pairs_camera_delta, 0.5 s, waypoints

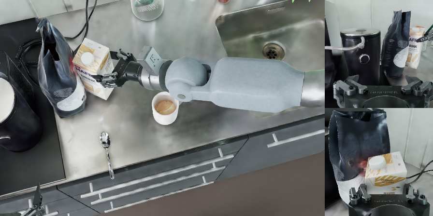R -180 -119 949, -80 -19 57, 44 -83 34, 68. L -349 182 824, -5 -78 62, 100 -4 2, 102. Camera 1002, 0 -38 -93

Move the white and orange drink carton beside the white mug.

R: position x=+59 y=+14 z=-6 rotation rx=+0.2 ry=-1.3 rz=-3.7 grip=-18 | L: position x=+0 y=+0 z=+0 rotation rx=-0.1 ry=+0.0 rz=+0.0
